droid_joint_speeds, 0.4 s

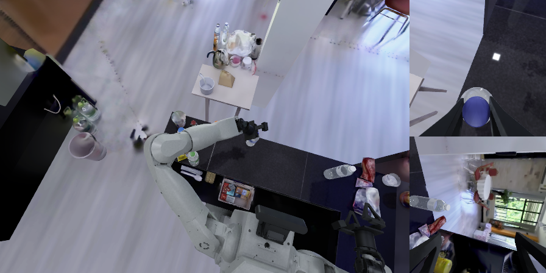R joints 23 -72 -91 155 1 -47 89, 274 -319 484, 94 0 -35, 35 0 94, 90. L joints -43 138 32 -111 96 16 23, 570 92 207, 22 -61 -76, -94 -33 -1, 30. Camera 117 264 1340, 29 9 -95, 30 -95 0

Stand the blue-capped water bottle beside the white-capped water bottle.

[0.00, 0.00, 0.00, 0.00, 0.00, 0.00, 0.00, 0.01, -0.09, 0.31, 0.13, 0.06, 0.27, -0.04, -0.15, 1.00]
